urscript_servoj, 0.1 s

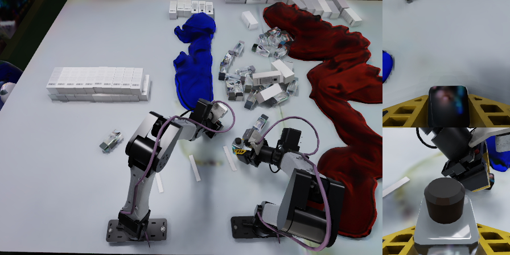R joints -21 76 27 -16 -60 -65, 266 -158 96, 51 73 -45, 84 -54 6, 34. L joints -32 120 66 10 12 11, 415 -90 24, 48 -55 -69, -75 -67 2, 31. Camera -109 31 867, 52 -1 -86, -2 -100 0
servoj([-0.3704, 1.3271, 0.4740, -0.2740, -1.0470, -1.1401]) # right
rq_move(162) # right
servoj([-0.5582, 2.0984, 1.1470, 0.1738, 0.2166, 0.1864]) # left
rq_move(171) # left

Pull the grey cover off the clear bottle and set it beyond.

servoj([-0.3685, 1.3272, 0.4730, -0.2714, -1.0436, -1.1378]) # right
rq_move(255) # right
servoj([-0.5614, 2.1325, 1.1718, 0.1601, 0.1975, 0.1898]) # left
rq_move(255) # left
